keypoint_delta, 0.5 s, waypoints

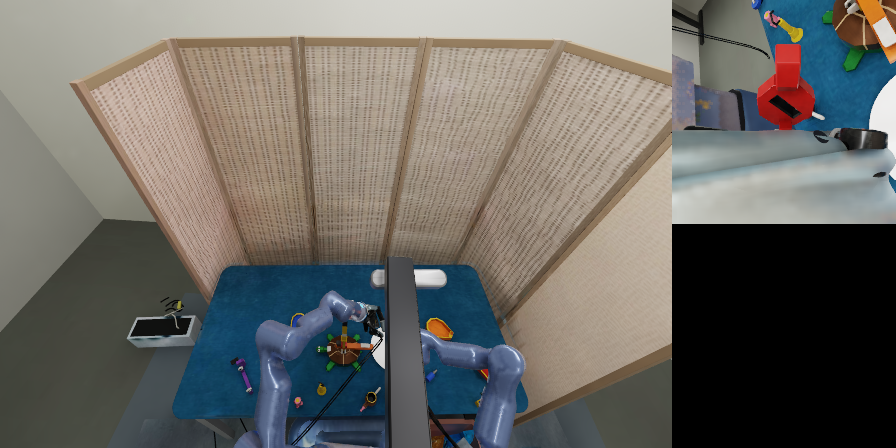R 226 1096 371, -62 69 -38, 25 64 73, 17, tips -32 87 128, -30 127 130, -28 83 92, -42 84 79, -72 97 93. L 165 1004 446, 64 42 -64, 29 64 71, 30, tips 18 79 125, 15 132 126, 15 85 84, 29 85 71, 58 99 87. Camera 1302, 0 72 70, 100 0 0

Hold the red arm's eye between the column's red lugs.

R500500501504511512495489487t500499500i500501500 L510518498487509493490514500t500500500
